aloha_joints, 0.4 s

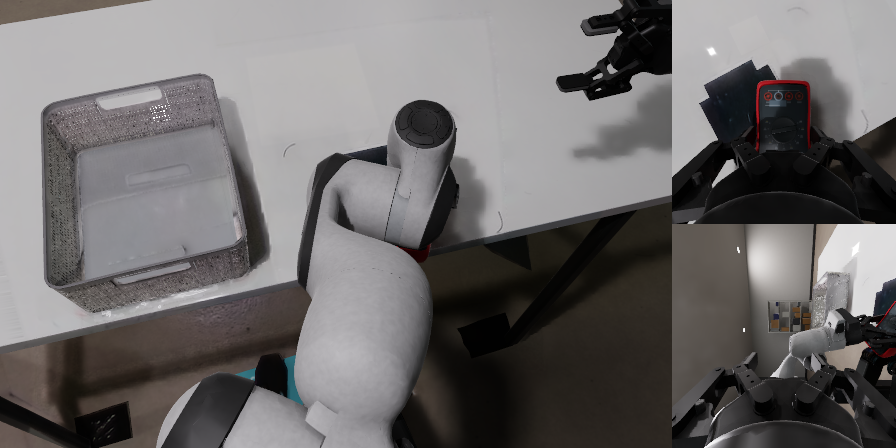R joints -53 47 32 -66 59 68 -63, 630 -384 372, 1 100 0, 0 0 -100, 85. L joints -49 54 19 -72 -18 140 -46, 671 -224 37, 27 -14 -95, -44 -90 1, 85. Camera 148 20 901, 50 -11 -86, -21 -98 0
[-0.853, 0.946, 0.330, -1.251, -0.317, 2.452, -0.808, 1.00, -0.931, 0.823, 0.554, -1.145, 1.035, 1.187, -1.099, 1.00]

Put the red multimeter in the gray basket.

[-0.856, 0.947, 0.333, -1.250, -0.318, 2.447, -0.809, 0.53, -0.931, 0.822, 0.554, -1.145, 1.035, 1.187, -1.099, 1.00]
